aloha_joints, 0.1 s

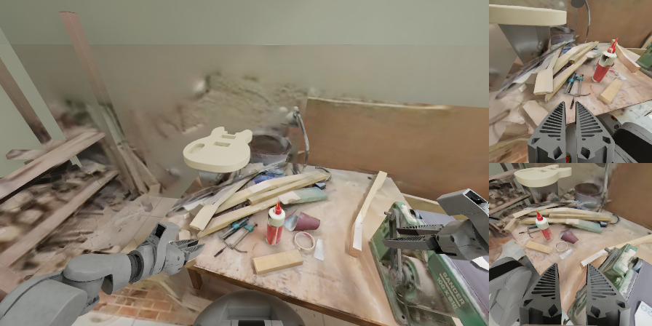R joints -156 -56 77 -129 58 -41 31, 211 -416 276, 53 30 -79, 49 -87 -1, 71. L joints 110 28 -14 -141 -17 50 -25, 261 187 153, 64 -41 -65, -50 -86 5, 26. Base. Camera -111 25 740, 84 0 -55, 0 -100 0
[1.927, 0.480, -0.237, -2.468, -0.293, 0.876, -0.435, 0.21, -2.731, -0.973, 1.341, -2.256, 1.009, -0.709, 0.545, 0.59, 0.000, 0.000, 0.000]

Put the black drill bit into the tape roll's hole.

[1.806, 0.602, -0.136, -2.359, -0.270, 0.890, -0.494, 0.21, -2.694, -1.057, 1.218, -2.181, 0.903, -0.615, 0.611, 0.60, 0.000, 0.000, 0.000]
